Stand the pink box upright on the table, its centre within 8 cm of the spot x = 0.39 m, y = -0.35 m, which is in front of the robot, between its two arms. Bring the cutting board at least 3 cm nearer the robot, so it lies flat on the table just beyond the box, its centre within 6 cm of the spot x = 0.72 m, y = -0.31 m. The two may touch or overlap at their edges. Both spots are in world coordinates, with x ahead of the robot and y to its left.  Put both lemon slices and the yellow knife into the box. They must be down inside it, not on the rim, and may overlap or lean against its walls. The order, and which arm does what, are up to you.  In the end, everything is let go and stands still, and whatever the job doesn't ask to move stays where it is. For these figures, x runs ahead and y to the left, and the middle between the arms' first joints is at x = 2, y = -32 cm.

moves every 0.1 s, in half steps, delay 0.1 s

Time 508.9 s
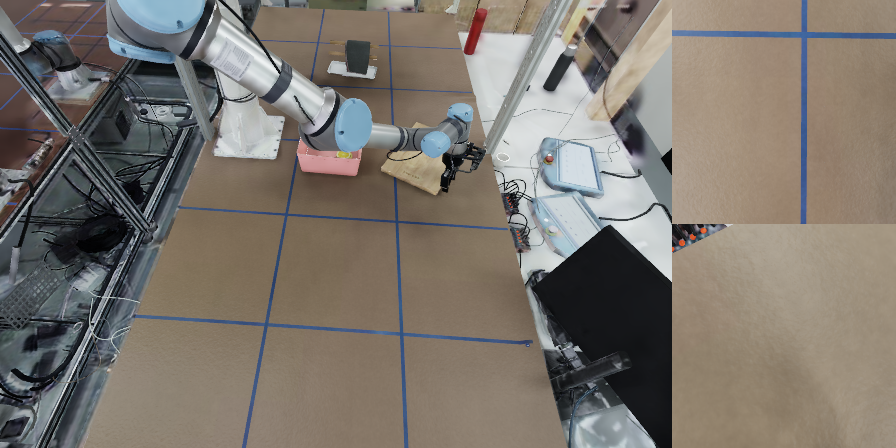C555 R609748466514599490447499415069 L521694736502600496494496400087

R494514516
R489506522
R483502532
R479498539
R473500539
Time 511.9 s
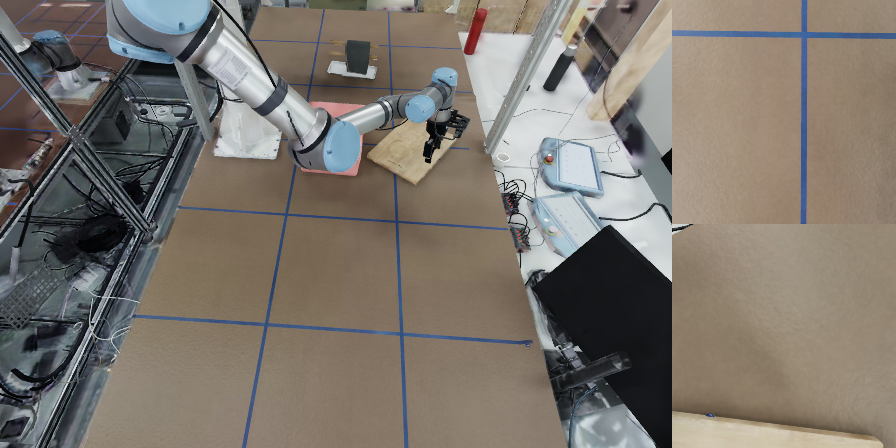C555 R589725486509599494447500415087 L521694736502600496494496400087

R382410507508500514500
R374414507508500514500
R358408509510500516500
R386428507508500512500
R416450506506500508500
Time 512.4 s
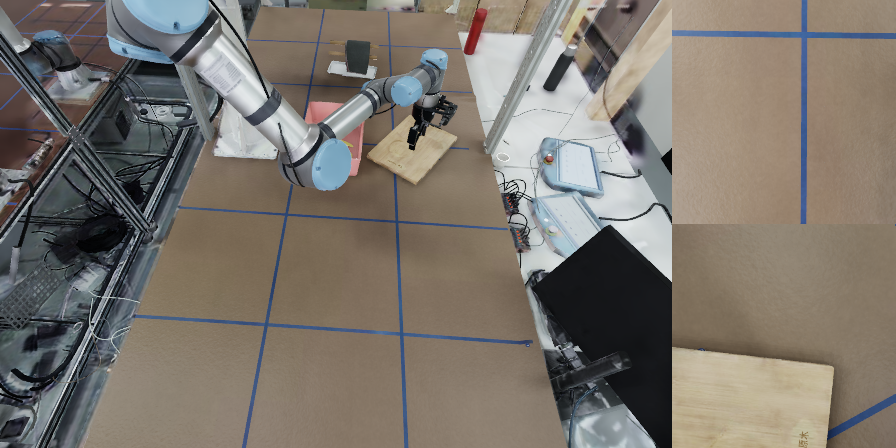C555 R571711487502600499447500415087 L521694736502600496494496400087

R450472505
R472486505
R486494504
R492498504
R496500502
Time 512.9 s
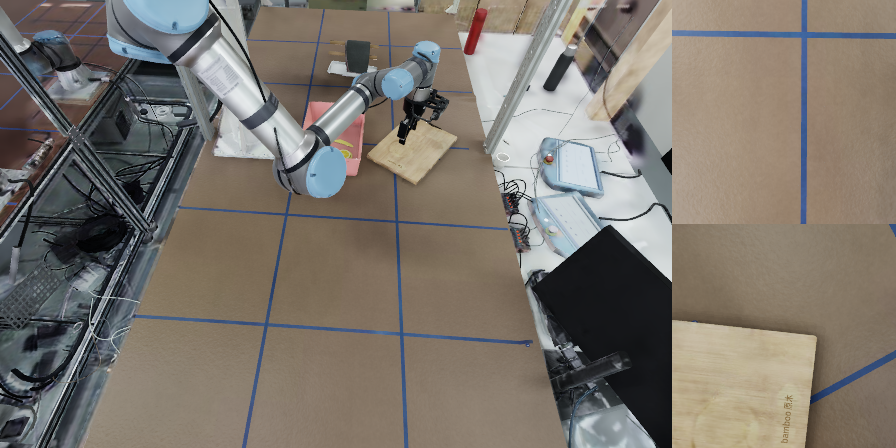C555 R565708488500600500447500415087 L521694736502600496494496400087

hold
hold
hold
hold
hold
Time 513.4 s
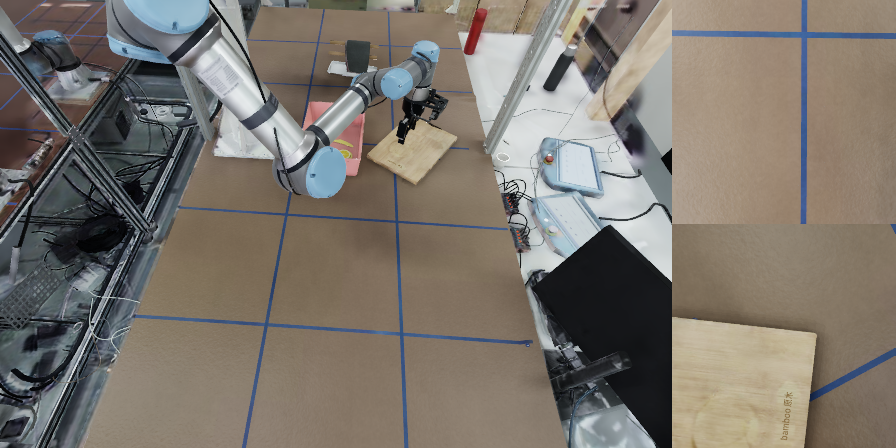C555 R564708488500600500447500415087 L521694736502600496494496400087

hold
hold
hold
hold
hold
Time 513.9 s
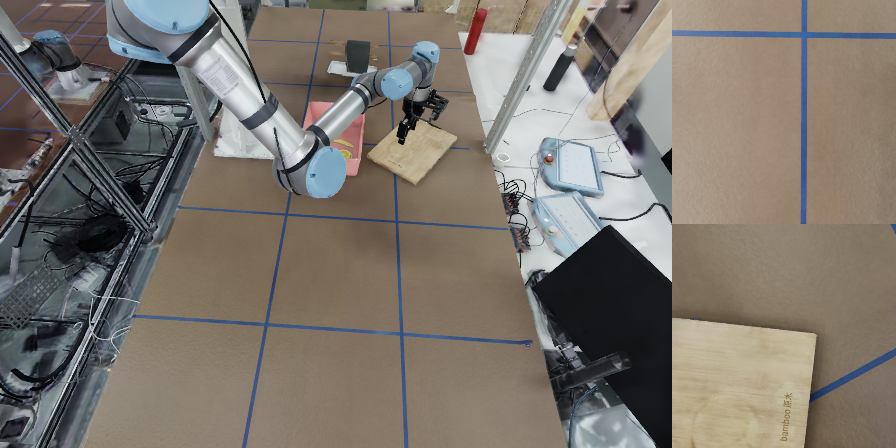C555 R564708488500600500447500415087 L521694736502600496494496400087

hold
hold
hold
hold
hold
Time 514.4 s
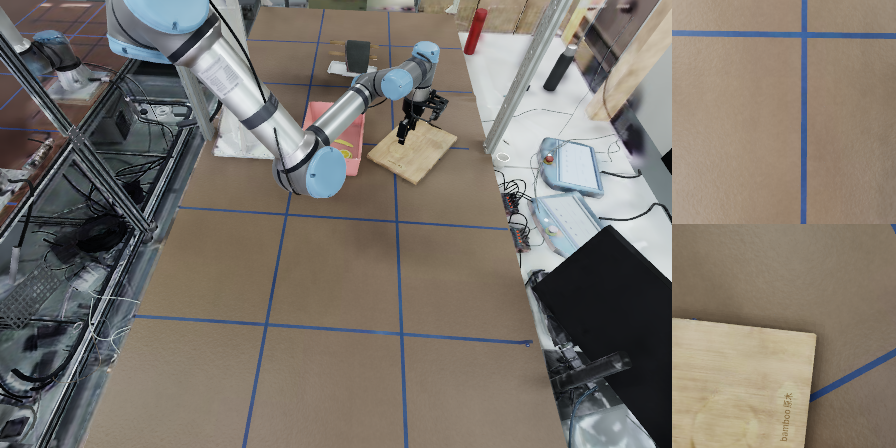C555 R564708488500600500447500415087 L521694736502600496494496400087

done
